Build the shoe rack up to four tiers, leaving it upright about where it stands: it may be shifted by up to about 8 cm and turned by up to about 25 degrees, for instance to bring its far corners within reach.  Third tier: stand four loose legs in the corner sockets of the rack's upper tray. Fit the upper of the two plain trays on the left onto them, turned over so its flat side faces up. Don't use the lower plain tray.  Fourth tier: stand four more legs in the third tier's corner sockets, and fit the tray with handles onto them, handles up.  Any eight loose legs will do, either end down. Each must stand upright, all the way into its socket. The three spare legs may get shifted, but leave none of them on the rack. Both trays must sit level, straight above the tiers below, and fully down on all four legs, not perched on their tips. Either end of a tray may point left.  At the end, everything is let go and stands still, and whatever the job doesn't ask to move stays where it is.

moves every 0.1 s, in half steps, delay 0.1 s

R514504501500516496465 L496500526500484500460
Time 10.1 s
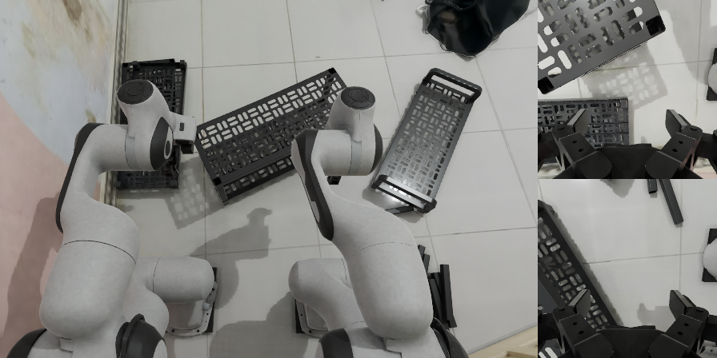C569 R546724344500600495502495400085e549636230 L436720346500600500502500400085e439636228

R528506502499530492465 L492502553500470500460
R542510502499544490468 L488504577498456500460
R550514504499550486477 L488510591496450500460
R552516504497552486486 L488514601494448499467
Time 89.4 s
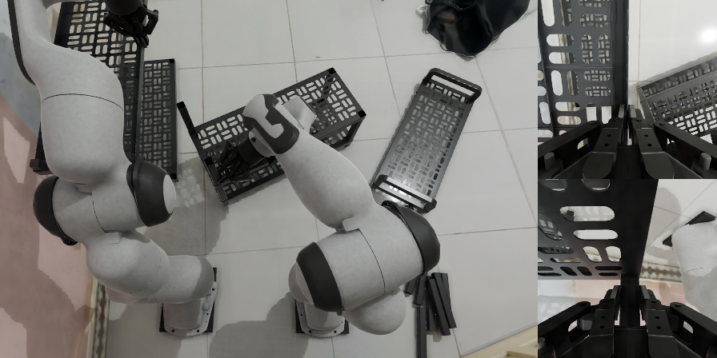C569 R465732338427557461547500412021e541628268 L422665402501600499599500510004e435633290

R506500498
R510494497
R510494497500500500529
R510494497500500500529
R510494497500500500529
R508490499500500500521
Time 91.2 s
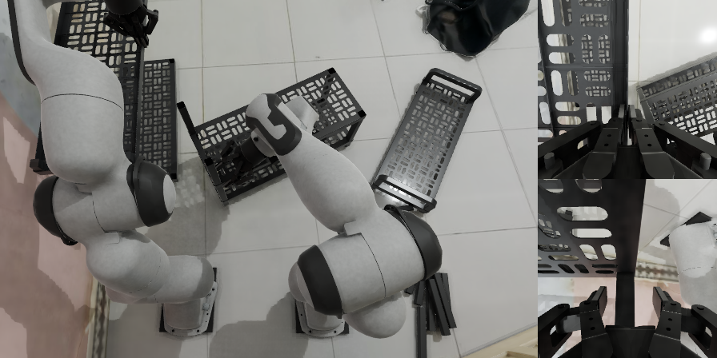C569 R469729338428557460548499412050e542628265 L422665402501600499599500510004e435633290

R587410537500506500500
R590408515502510500500
R590410493502514500500
R590412476502516498500
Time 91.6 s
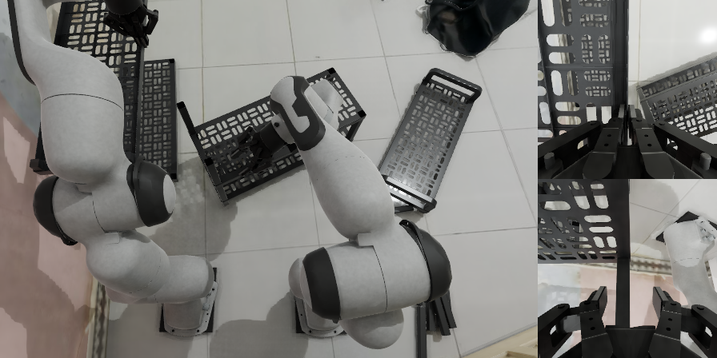C569 R484716343426556462545499410050e543629259 L422665402501600499599500510004e435633290

R592414466502518498500
R562444471502514498500
R532472477502510498500
R507496485
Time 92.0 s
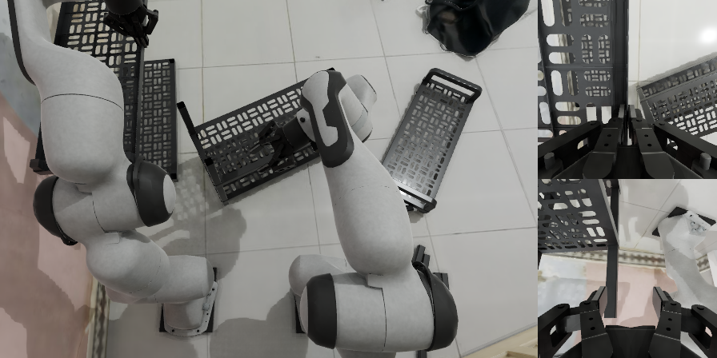C569 R495704340424557468538499407050e543630248 L422665402501600499599500510004e435633290

R495508490
R494512497
R494510499
R494508500
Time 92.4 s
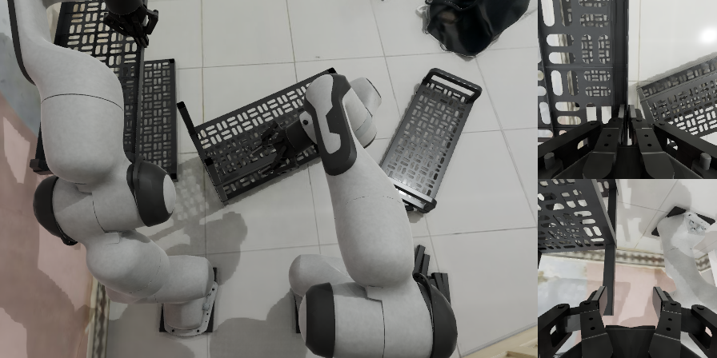C569 R496704338424557468537498407050e543630245 L422665402501600499599500510004e435633290

R494504502
R494502504
R497502506
R497500506
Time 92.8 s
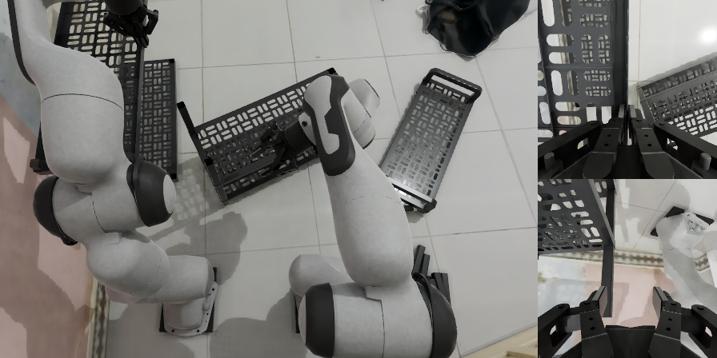C569 R495705338424557468538498407050e543630245 L422665402501600499599500510004e435633290

R496500504
R498498504
R498498502
hold
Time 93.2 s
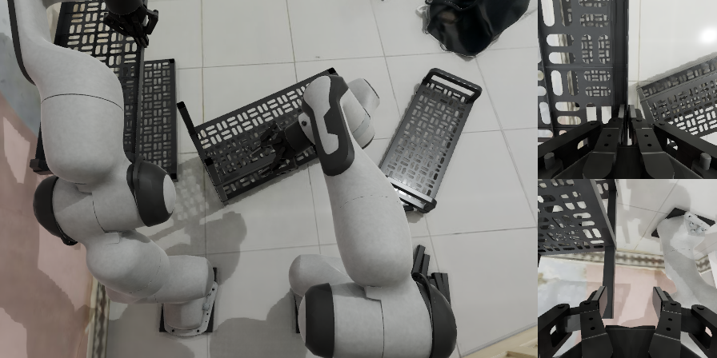C569 R495705338424557469537498407050e543630245 L422665402501600499599500510004e435633290

hold
R504504504500502500500e500500500
R525516508498508494500e498500504
R556536517491516485500e495498508
R596560522484526473500e491498517
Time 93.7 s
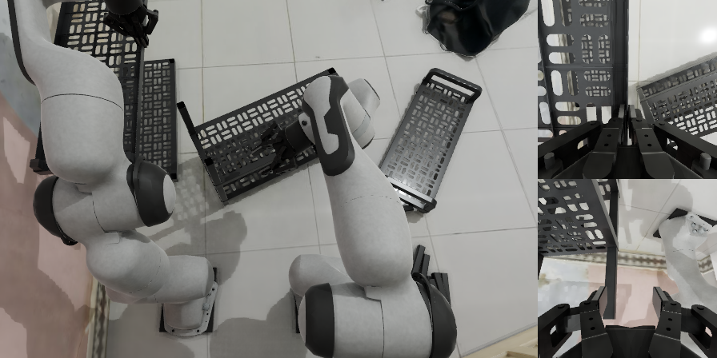C569 R496706340424559471534497406050e542630246 L422665402501600499599500510004e435633290

R641582524477534462500e488496525
R678600521470544454500e487494533
R712612510464552449500e488492543
R738618494459560443500e490492549
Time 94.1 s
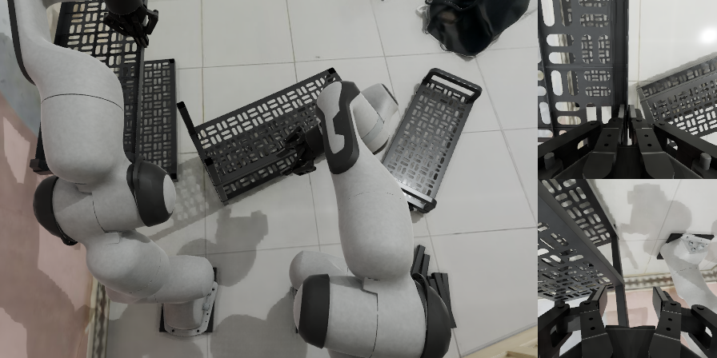C569 R519720344434572478511481402050e540630248 L422665402501600499599500510004e435633290

R758620468455564440500e494492553
R684584469464546459500e499494540
R690580446462548457500e505494542
R708584422458554451500e510494543
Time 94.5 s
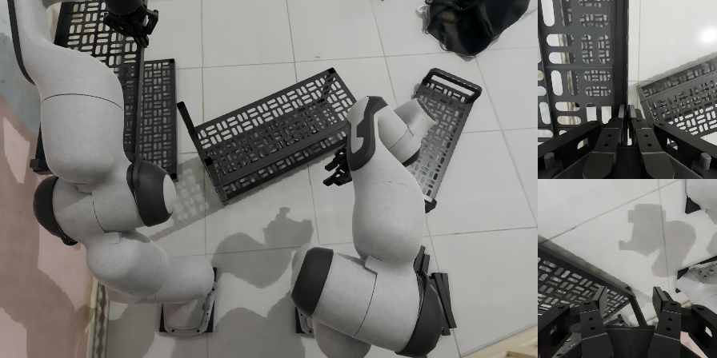C569 R552735340448583481476465410050e539629254 L422665402501600499599500510004e435633290

R747592385451564442500e512494549
R685566404462548459500e511496539
R683564380462552459500e519496541
R685562356458554455500e525496538
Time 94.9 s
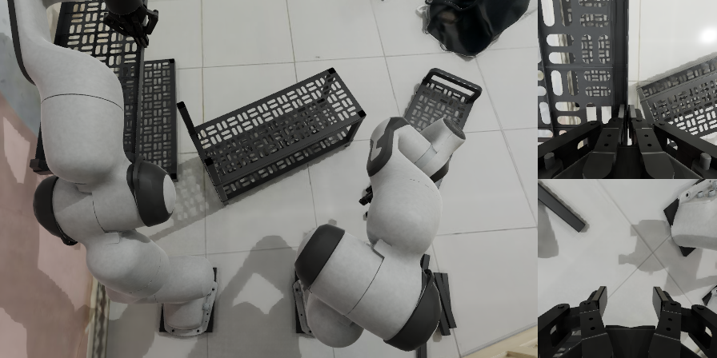C569 R587747324468591476438460432050e541629260 L422665402501600499599500510004e435633290

R700566317454560448500e531496540
R643548356465544465500e527498530
R627546341465544467500e533498529
R620544327463546463500e538498527
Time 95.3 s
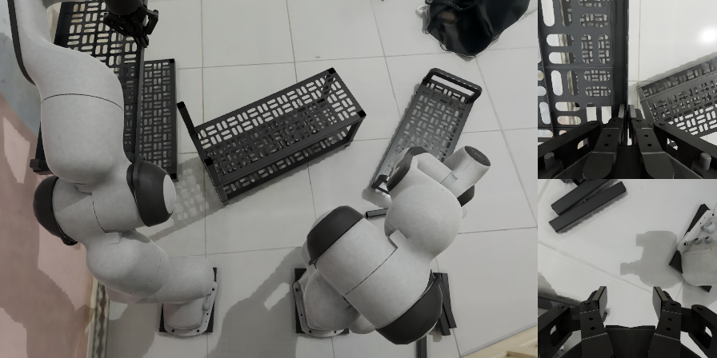C569 R609754303479592467417465456050e543628264 L422665402501600499599500510004e435633290

R622546299460548457500e544498524
R606548284463548461500e548500520
R581548289467544465500e551500514
R556546303471540468500e553500508
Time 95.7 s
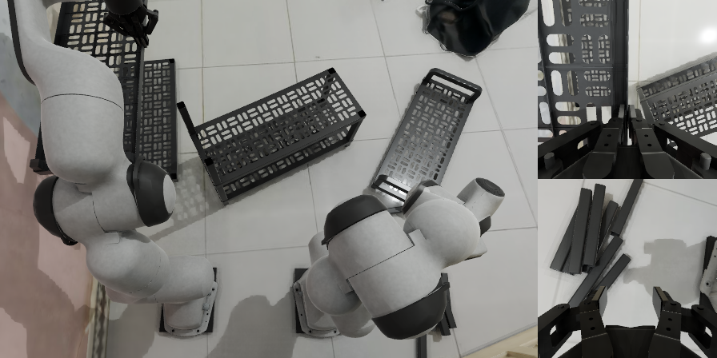C569 R627760273490588454403480483050e548628266 L422665402501600499599500510004e435633290

R536544324476536474500e550502502
R517540346480530478500e548502496
R507536365482526481500e544502492
R499534386487522485500e537502491
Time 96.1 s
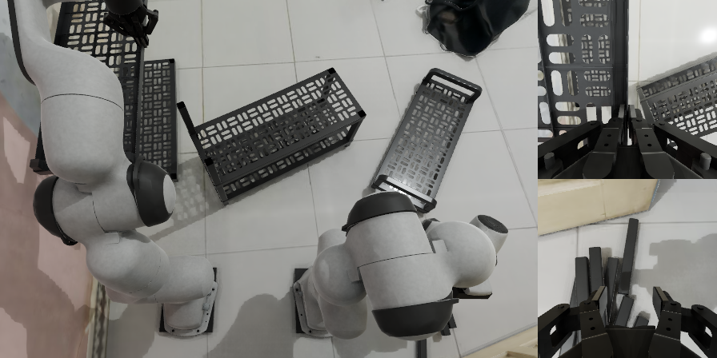C569 R631765249493584446400493502050e553628267 L422665402501600499599500510004e435633290

R492530408489518489500e533502491
R492524428493512493500e527502492
R494518450494508495500e519502492
R496512470e516502495
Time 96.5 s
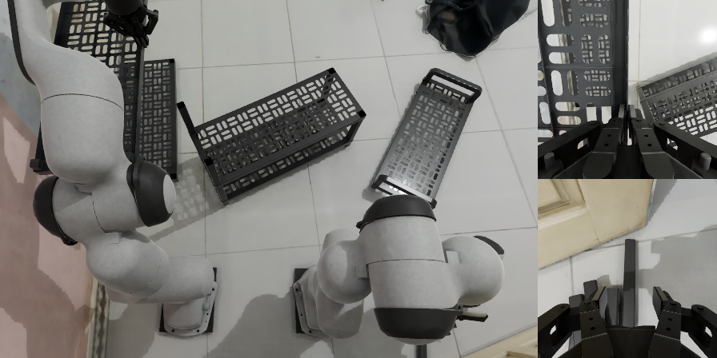C569 R630769238494583444401500511050e556628266 L422665402501600499599500510004e435633290

R499508482
R499504486
R499504486
R499504486
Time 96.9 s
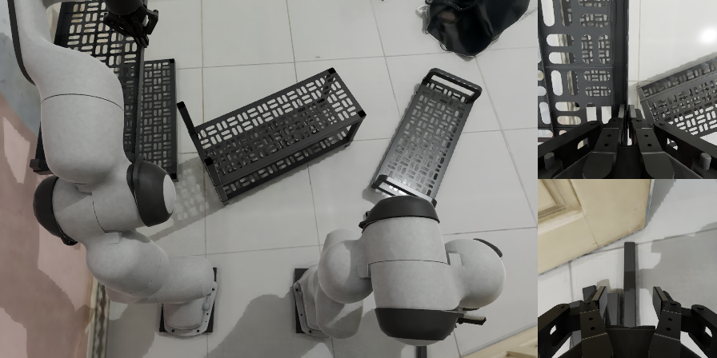C569 R630769237494583444401501512050e557629265 L422665402501600499599500510004e435633290

R499504486
R499504486
R497504488
R499502492
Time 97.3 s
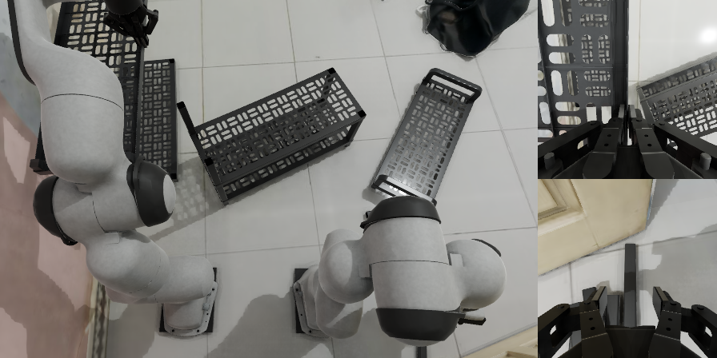C569 R630770236494582443401501511050e558629265 L422665402501600499599500510004e435633290

R502500496
hold
R504498500
R504496500
R504496500
R502498500
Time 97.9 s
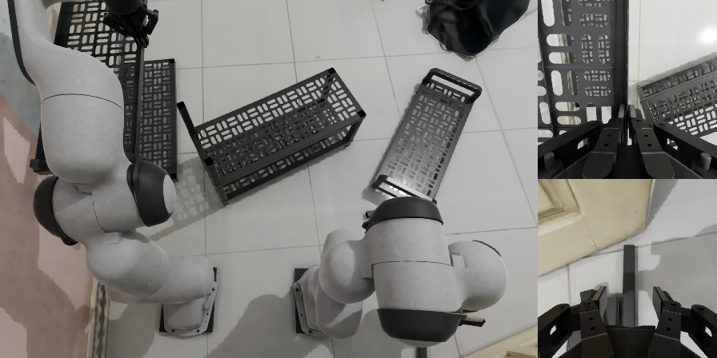C569 R630770236494582443401500511050e558629265 L422665402501600499599500510004e435633290

R502498498
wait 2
R497524482
R493548464
R490564457
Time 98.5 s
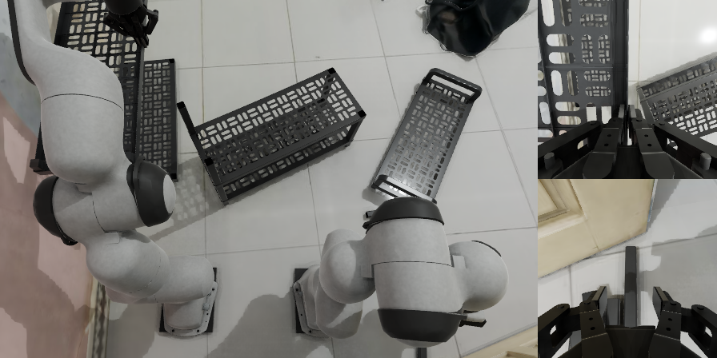C569 R630771233494581441401501511050e561629264 L422665402501600499599500510004e435633290

R490576457
R495574464506502501500
R500568470506502500500
R502552482506500500500
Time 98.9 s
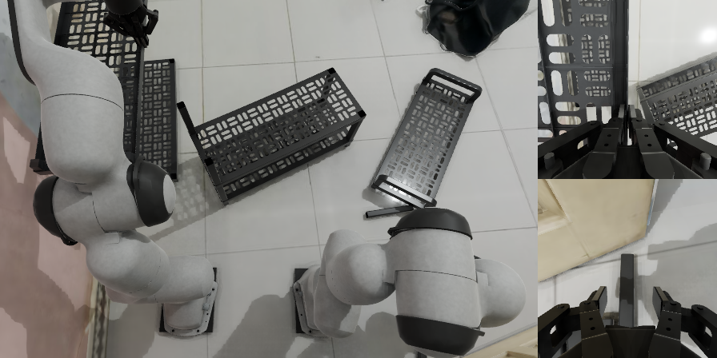C569 R628780226493580441401500511050e569631261 L422665402501600499599500510004e435633290

R505544488
R505538492
R505532494
R504530496506500498500
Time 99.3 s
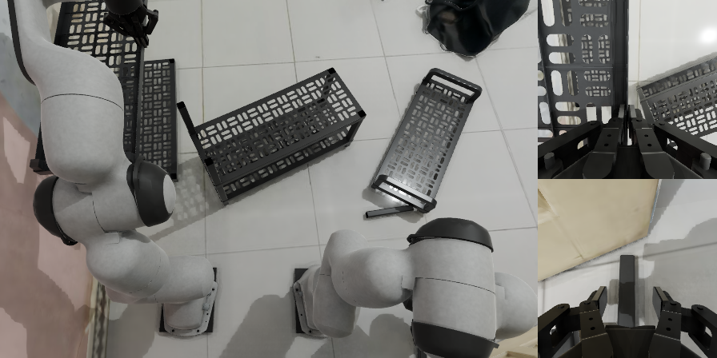C569 R628785223493580441401499511050e576633258 L422665402501600499599500510004e435633290

R502526498506502498500
R502524498506502498500
R502524498
R502524498
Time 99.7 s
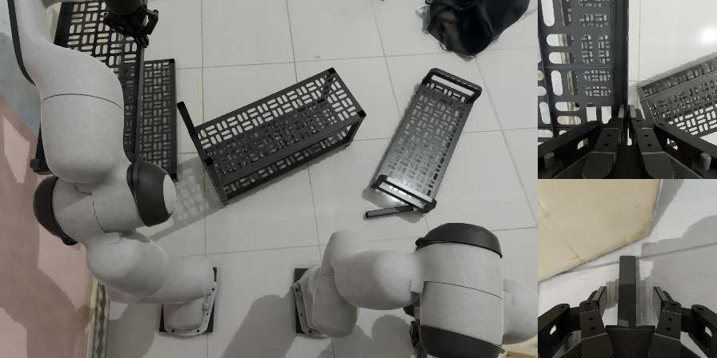C569 R628788221493580441401499512050e579634256 L422665402501600499599500510004e435633290

R502520502
R502516504
R503512508
R503508510
